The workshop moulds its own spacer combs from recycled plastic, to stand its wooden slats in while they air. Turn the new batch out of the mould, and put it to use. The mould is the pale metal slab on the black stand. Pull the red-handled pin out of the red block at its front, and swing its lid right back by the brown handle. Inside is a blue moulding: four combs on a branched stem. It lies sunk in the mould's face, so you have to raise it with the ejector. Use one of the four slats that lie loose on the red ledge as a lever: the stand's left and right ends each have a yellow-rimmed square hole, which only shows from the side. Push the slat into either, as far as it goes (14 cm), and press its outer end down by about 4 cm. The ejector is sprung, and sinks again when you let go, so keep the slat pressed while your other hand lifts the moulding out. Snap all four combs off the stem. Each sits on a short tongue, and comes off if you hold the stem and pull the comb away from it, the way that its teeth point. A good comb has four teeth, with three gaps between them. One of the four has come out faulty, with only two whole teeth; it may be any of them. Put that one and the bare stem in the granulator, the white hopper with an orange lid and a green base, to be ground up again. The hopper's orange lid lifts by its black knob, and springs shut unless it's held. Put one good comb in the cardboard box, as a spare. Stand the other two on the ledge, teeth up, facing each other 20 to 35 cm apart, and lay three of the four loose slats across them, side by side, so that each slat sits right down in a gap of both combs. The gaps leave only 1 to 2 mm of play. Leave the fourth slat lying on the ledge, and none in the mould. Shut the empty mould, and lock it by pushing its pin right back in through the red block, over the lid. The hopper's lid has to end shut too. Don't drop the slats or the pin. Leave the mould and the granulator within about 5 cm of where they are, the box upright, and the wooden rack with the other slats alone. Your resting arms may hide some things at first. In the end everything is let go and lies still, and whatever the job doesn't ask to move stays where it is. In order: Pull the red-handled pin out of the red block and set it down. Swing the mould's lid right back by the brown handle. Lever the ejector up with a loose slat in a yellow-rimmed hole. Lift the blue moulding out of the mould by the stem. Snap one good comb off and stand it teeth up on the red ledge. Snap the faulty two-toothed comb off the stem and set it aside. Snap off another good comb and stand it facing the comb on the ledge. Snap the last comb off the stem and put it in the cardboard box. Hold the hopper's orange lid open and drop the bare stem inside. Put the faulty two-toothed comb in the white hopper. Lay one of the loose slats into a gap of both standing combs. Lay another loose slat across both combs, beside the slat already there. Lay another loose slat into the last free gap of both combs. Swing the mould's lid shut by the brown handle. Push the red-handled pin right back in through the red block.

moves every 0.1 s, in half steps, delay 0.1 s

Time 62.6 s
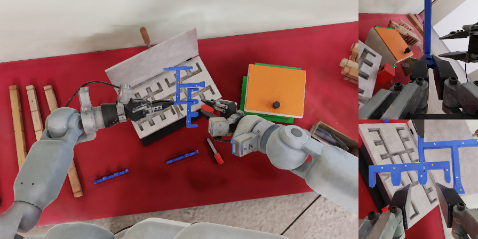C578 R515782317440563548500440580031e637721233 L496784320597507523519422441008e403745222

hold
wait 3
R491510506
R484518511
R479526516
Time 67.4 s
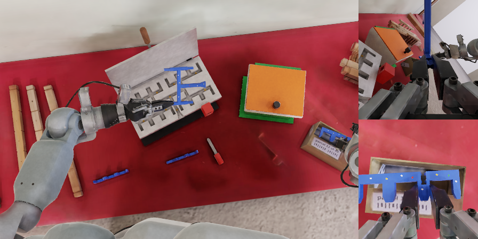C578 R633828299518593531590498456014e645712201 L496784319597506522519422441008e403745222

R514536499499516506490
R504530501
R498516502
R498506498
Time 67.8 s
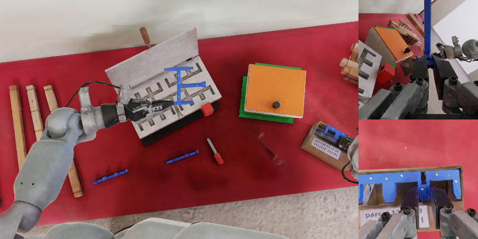C578 R635833299518594529586500450014e644715202 L496784319597506522519422441008e403745222

hold
hold
R496510503
R495520503
R494526501
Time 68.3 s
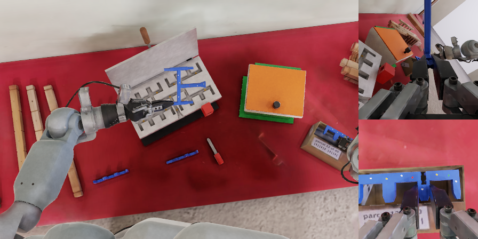C578 R635835299518594530587500450014e643716202 L496784319597506522519422441008e403745222

R496524503
R498522502
R499522504
R501528504496502503490
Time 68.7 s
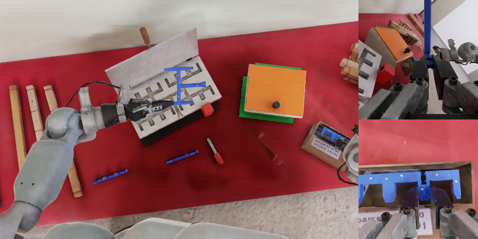C578 R635840299517594529587500450014e641720203 L496784319597506522519422441008e403745222

R501532504493502505490
R501536504487500509490
R501540506484500509490
R504534507485502509490
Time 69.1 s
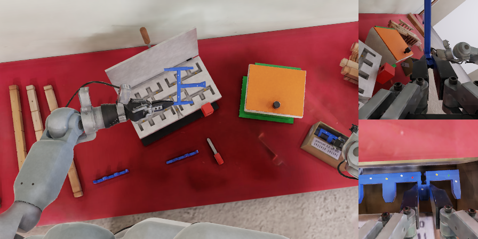C578 R634847298513597522587500450014e639724207 L496784319597506522519422441008e403745222

R504526507487502509490e497504545
R503514505493500504490e502494532
R504502507
R496500503
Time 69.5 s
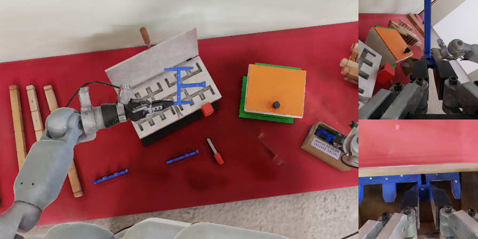C578 R635852299509598515586500449014e638726213 L496784319597506522519422441008e403745222

hold
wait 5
R500500500500500500514
R500500500500500500509
R500500500500500500507
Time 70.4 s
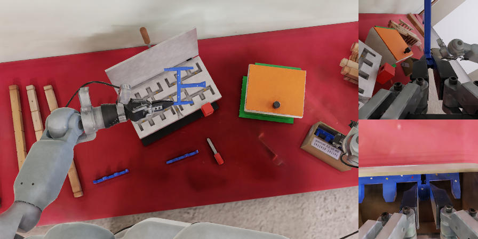C578 R635852299509598515586500450022e638726214 L496784319597506522519422441008e403745222

hold
hold
hold
R500482500504500499500
R500462500507500496500
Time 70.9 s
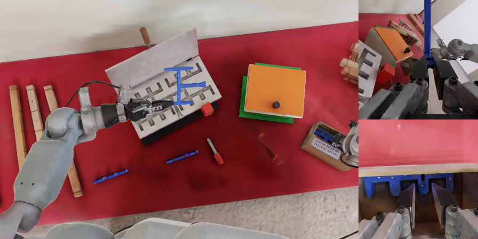C578 R635851300509598515586500450022e639725213 L496784319597506522519422441008e403745222

R500430498515500493500
R491406498520500490500
R474408501525488493500
R453422507531476500500
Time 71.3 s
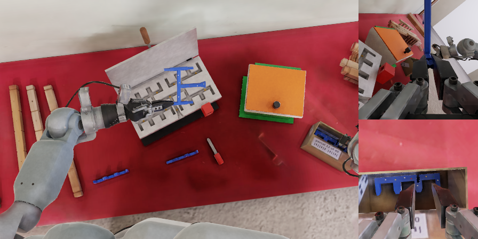C578 R636836300516595527587500450022e644715206 L496784319597506522519422441008e403745222

R429440510540456504505
R409452512546438507505
R397466504547432509508
R404470509549432509506
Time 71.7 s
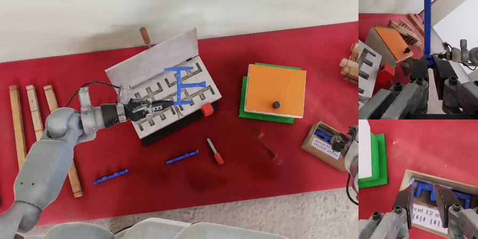C578 R620822306497580560598513487027e648703198 L496784319597506522519422441008e403745222

R410478518550432506508
R418484526550432506506
R419490536550432506508
R430490550552434506505
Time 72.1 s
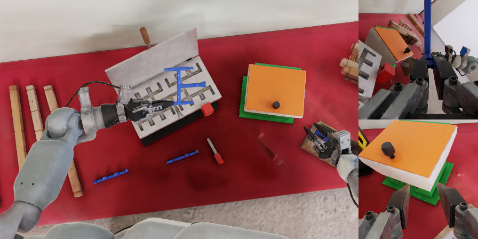C578 R597815311455551573588513545036e646709199 L496784319597506522519422441008e403745222

R445494552546446505506
R461498550539456502500
R479498537527470501500e450574547
R493498528516484501500e461552528
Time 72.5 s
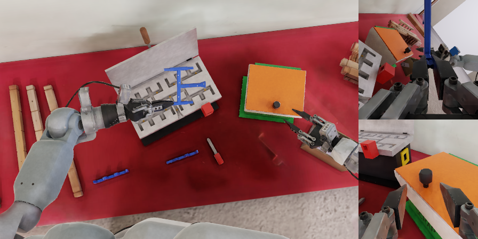C578 R582813318425527561562497578042e637728210 L496784319597507522519422441008e403745222

R505498515508496500500
R505502505
R505498503
R504496501
